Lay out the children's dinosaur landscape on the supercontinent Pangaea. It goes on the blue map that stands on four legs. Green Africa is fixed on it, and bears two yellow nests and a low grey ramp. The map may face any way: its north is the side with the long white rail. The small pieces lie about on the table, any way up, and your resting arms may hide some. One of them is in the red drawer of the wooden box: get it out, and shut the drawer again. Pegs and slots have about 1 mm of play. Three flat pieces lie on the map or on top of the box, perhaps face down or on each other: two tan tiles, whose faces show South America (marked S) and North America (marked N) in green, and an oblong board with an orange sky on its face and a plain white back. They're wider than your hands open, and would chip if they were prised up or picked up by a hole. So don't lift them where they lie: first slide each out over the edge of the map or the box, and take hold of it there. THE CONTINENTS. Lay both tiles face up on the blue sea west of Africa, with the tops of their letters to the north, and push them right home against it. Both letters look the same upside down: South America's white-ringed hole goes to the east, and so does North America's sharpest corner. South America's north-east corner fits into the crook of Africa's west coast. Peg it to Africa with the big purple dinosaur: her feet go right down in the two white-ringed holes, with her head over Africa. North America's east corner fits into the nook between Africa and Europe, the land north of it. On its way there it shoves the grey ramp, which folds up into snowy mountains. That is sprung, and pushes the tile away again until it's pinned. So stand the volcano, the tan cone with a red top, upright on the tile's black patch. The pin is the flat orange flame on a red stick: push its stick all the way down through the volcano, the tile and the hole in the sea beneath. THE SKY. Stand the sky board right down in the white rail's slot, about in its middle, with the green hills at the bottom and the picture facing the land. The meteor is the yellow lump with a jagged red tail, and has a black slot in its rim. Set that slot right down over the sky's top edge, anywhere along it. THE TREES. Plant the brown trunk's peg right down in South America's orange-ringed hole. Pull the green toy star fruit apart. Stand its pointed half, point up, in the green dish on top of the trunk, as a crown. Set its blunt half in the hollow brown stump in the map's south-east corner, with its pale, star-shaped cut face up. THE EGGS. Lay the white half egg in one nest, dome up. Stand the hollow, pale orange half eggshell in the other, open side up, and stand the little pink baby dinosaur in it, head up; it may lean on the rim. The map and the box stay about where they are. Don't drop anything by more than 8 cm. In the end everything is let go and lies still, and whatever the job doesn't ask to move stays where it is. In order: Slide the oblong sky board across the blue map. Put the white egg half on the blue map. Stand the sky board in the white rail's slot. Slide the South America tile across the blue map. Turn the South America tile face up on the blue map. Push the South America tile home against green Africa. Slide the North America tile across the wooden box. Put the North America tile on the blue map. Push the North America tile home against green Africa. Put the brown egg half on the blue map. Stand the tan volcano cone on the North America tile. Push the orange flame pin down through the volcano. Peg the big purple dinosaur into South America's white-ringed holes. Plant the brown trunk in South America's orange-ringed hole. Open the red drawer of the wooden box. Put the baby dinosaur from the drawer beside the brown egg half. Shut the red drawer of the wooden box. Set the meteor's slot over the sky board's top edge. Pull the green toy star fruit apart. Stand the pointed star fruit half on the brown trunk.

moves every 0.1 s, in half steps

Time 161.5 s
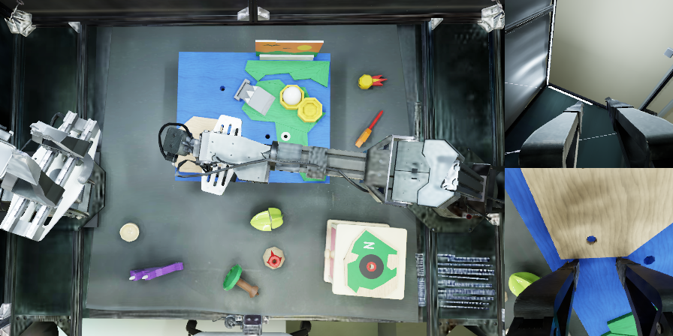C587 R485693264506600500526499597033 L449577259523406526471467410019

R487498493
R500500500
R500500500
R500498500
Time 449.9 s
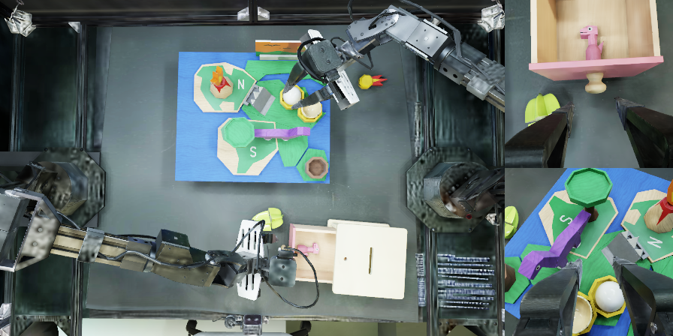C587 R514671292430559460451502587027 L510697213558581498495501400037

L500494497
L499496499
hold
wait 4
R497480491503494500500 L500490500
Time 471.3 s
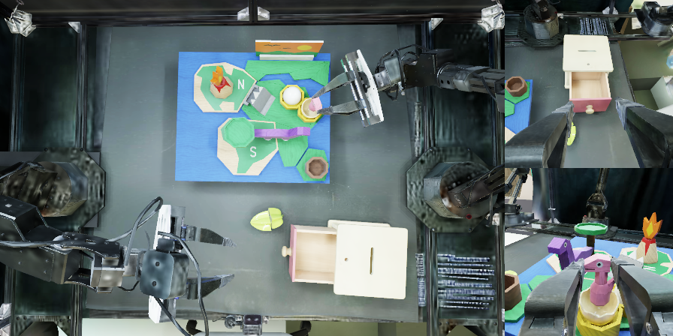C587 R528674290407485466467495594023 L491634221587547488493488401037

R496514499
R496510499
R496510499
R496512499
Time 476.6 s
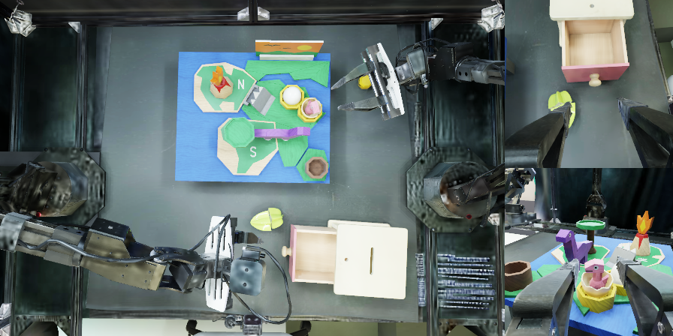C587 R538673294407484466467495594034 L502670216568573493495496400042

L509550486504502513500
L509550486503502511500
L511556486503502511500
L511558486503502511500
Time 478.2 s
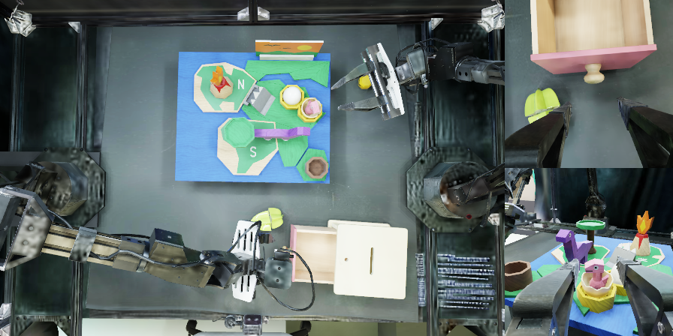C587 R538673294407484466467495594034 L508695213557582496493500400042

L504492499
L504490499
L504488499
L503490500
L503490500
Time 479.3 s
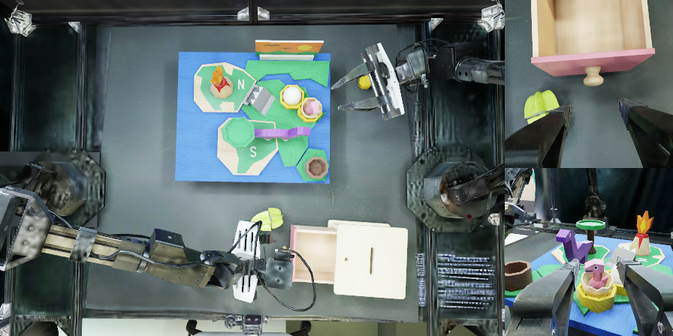C587 R538673293407484466467495594034 L508694213558581496494499400042

hold
hold
hold
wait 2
L513516499
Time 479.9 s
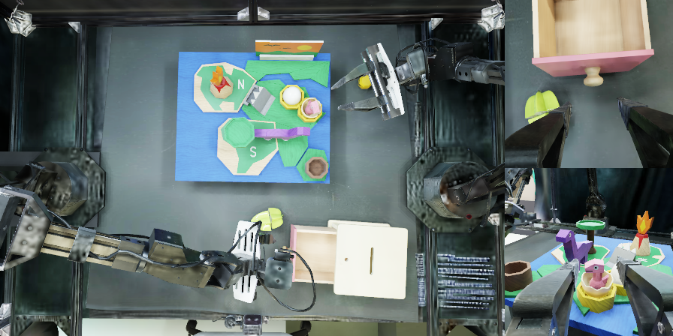C587 R538673293407484466467495594034 L508694213559581496494499400042

L523530497
L523536497
L518542499
L517538500
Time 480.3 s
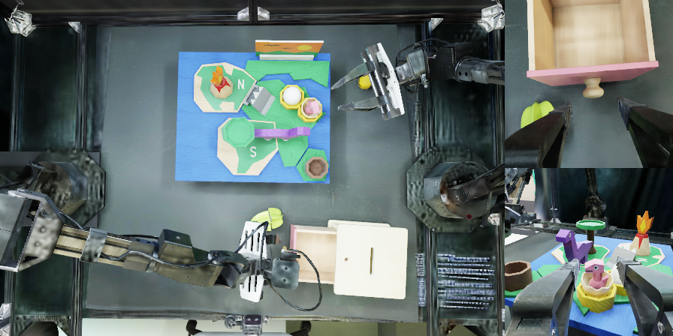C587 R538673293407484466467495594034 L512697212559580495493499400042

L516538499
L513532499
L511530500
L510528502
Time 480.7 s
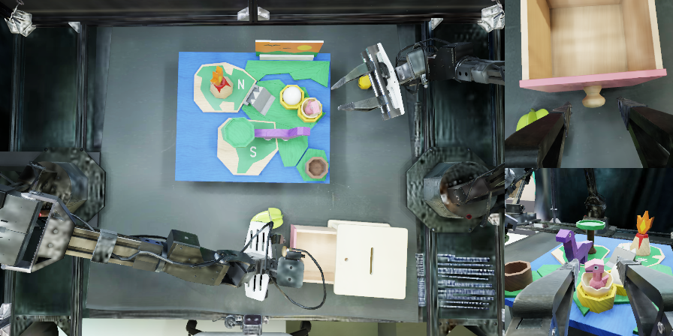C587 R538673293407484466467495594034 L514699212559580495493499400042

L510530502
L508532500
L507526502
L504522501
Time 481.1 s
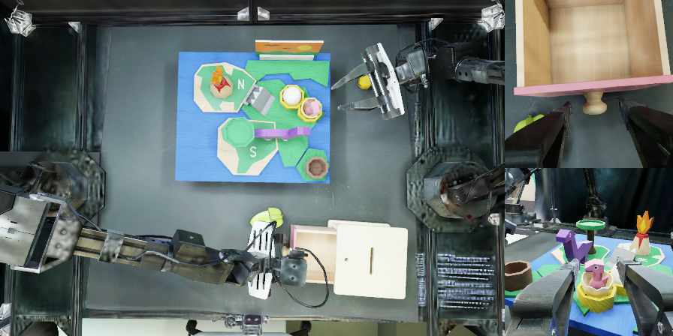C587 R538673293407484466467495594034 L516702212559581495493499400042

L501518501
L500516503500500503467
L500516500500500503467
L500516500500500503479
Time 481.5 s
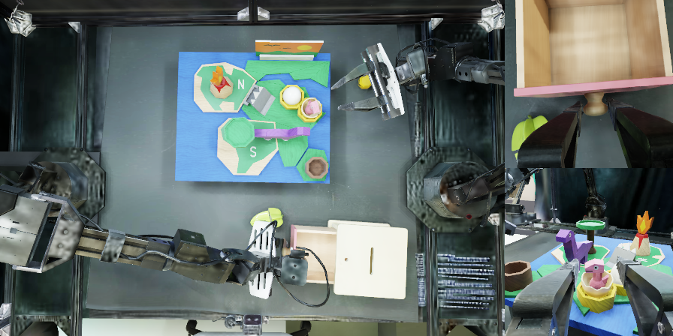C587 R538673293407484466467495594034 L516702212559581495494499400021

L499514499500500503489
L496514501501500504489
L496512501501500504489
L494512500
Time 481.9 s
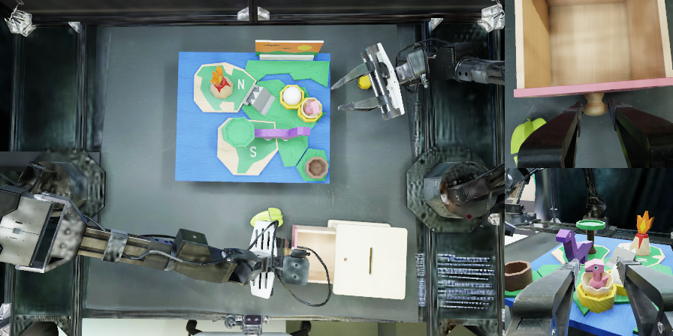C587 R538673293407484466467495594034 L517703212559581495494498400021

L494508500
L494506500
L497504500
L497502500
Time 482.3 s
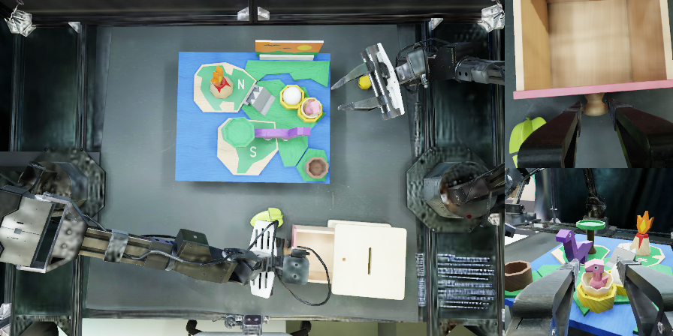C587 R538673293407484466467495594034 L516703212558581495494499400021

hold
hold
hold
L513500499
L525500498
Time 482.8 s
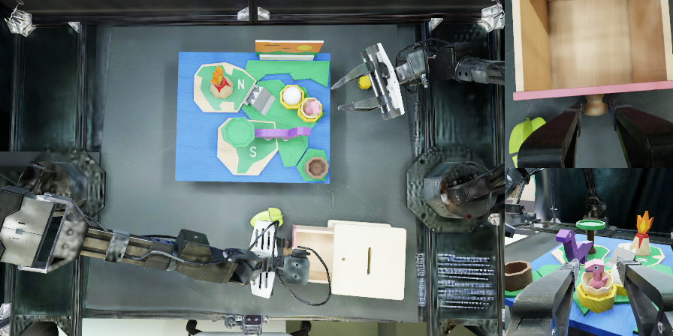C587 R538673293407484466467495594034 L517704212558581496494499400021

L544500496
L554498498
L559498495
L561498497
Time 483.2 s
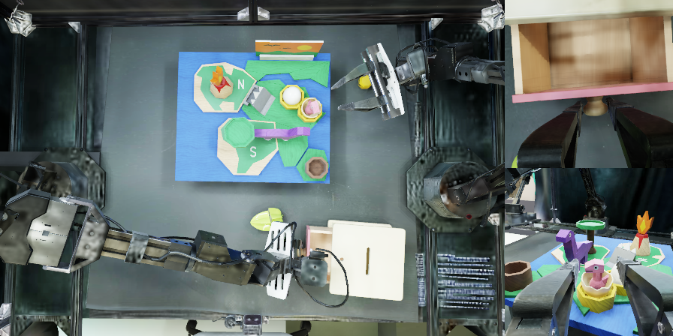C587 R538673293407484466467495594034 L526704211558582496493500400021

L540498498
L534500498
L534502498
L537502498
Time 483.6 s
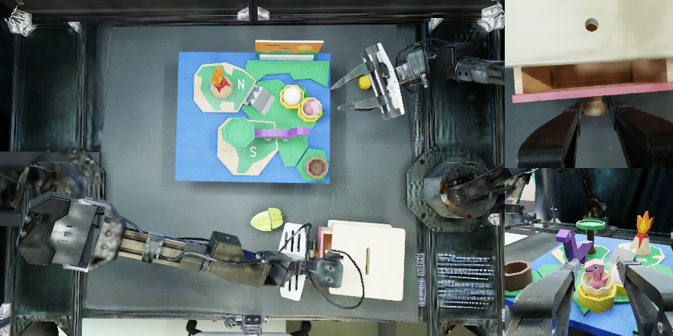C587 R538673293407484466467495594034 L532703211558581496493500400021

L524504499
L518506499
L518506499501498504490
L518506499504496504490
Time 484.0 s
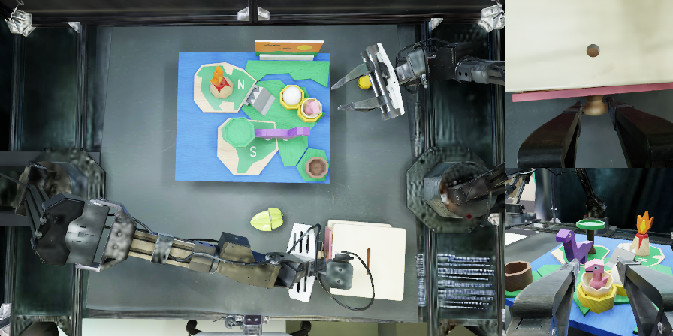C587 R538673293407484466467495594034 L536703211558581497493501400021

L517506500504496504490
L514510500504496507490
L514508500503498506490
L510508502
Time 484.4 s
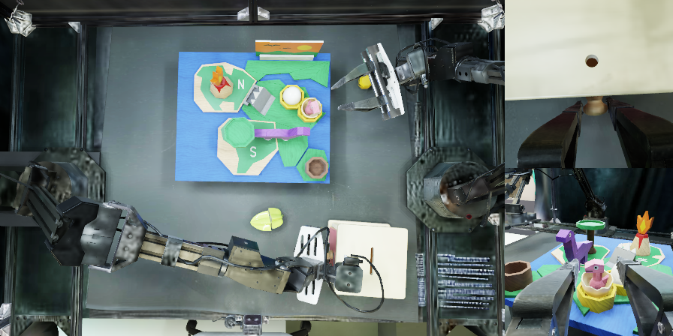C587 R538673293407484466467495594035 L539702210556583499494503400021

L504508501
L501508501
L500510503
L499510501
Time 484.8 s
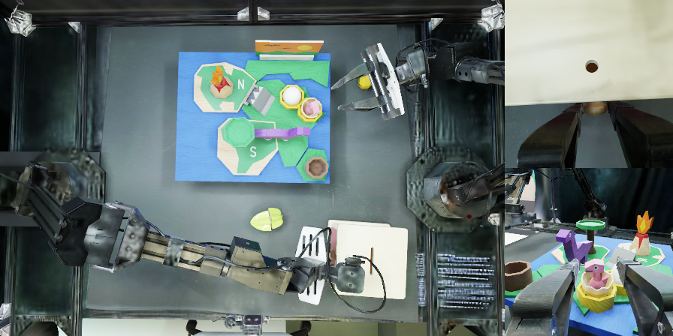C587 R538673293407484466467495594035 L540702210556583500494503400021

L500508500
L499508501
L497508500
L497508500
L500510500
L503508500
L506510500
L506508500
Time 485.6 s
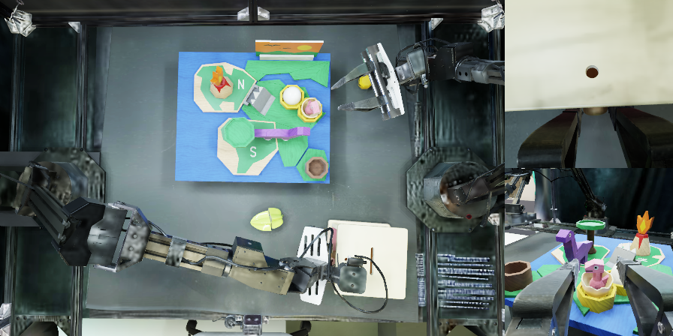C587 R538673293407484466467495594035 L541702210556583500494503400021

L504510501
L500500500500500500490
hold
L500498503
L499496501
L497494500
L499492501
L499490501
L499488501
L496488501
L497486500
L497484500
L497482500
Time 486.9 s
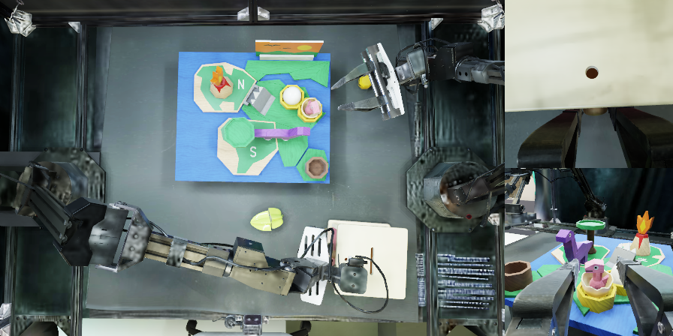C587 R538673293407484466467495594035 L541702210556583500494504400021

L499480499
L500478500
L501478499
L501480499
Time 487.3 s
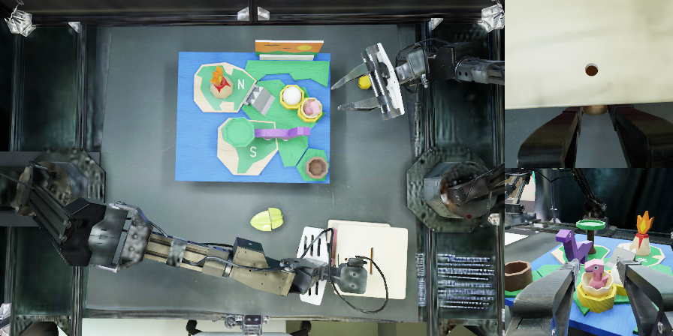C587 R538673293407484466467495594035 L540702210555584500494504400021

L503480497
L504478499
L503478500500500497518
L501480499500500497518
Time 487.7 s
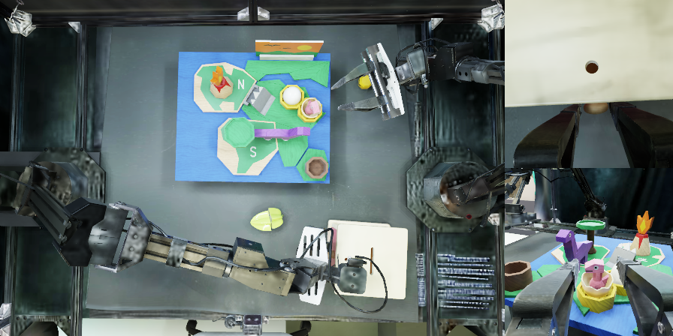C587 R538673293407484466467495594035 L540703211554584501494504400024

L506478500499500496514
L507478499
L507478499
L507478499
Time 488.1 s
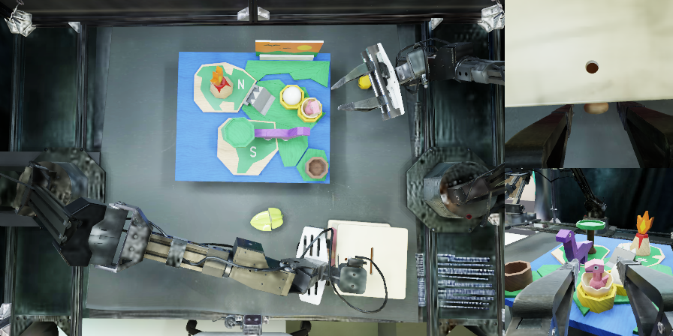C587 R538673293407484466467495594035 L540703211554584501494505400038

L506480497
L496468499
L486456500
L472450500
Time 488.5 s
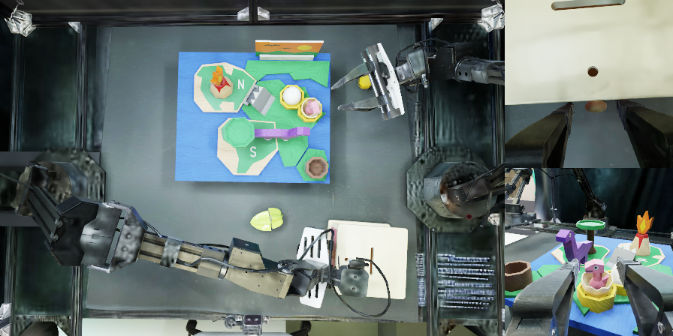C587 R538673293407484466467495594035 L539696211557583500494504400038

L462454498
L469474500
L479496495
L486512494
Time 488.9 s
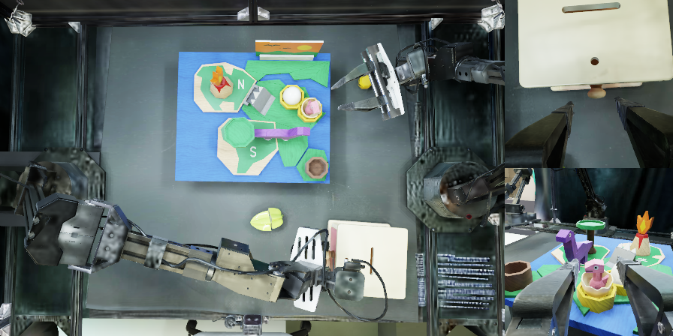C587 R538673293407484466467495594035 L536690211557582500494504400038

L490514496
L492512494
L492512494
L493510496
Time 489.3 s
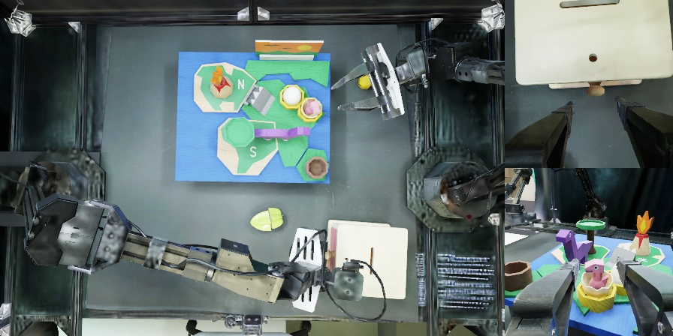C587 R538673293407484466467495594035 L536691211556583500494504400038

L497508497
L497506500
L500504503
L499504501
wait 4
L501502501500500500469
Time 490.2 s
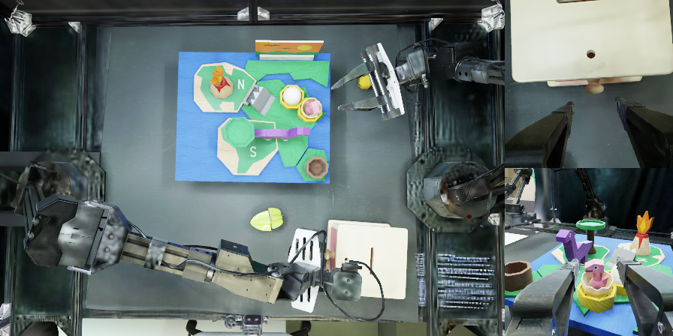C587 R538673293407484466467495594035 L535691211556583500494504400032

L500502500500500500469
L500502500500500500481
hold
hold
